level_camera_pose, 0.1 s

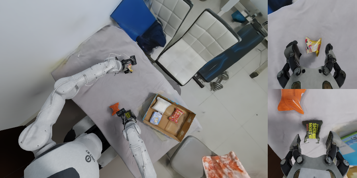R -53 1081 -141, -15 95 28, 85 -2 53, 91. L -47 1077 278, 48 86 19, 27 6 -96, 87. Camera 1146, -1 100 8, 100 1 0
R487770215485595528585498553091 L488769320548586519527506404087

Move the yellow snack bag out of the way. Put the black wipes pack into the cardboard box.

R487778214485595528585498552092 L488776320547586519527506404086
